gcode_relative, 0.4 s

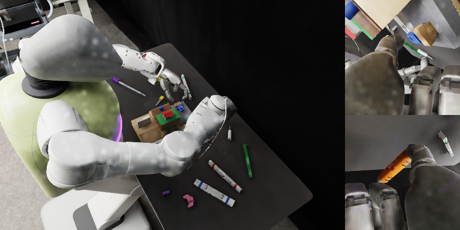R 636 -60 79, 9 36 -93, -97 23 0, 62, tips -48 -57 204, -46 -130 202, -20 -74 103, 1 -77 96, 20 -84 87. L 499 91 83, -20 -73 -66, 98 -17 -12, 45, tips -49 66 202, -47 120 202, -20 74 102, 0 76 96, 18 82 86. Camera 68 -598 1023, 30 52 -80, 86 -50 0

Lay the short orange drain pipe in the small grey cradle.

T1 G91 G1 X1.7 Y-0.7 Z2.3 A0.0 B0.0 C0.0 S19.4
T2 G91 G1 X0.0 Y0.0 Z0.0 A0.0 B0.0 C0.0 S48.0
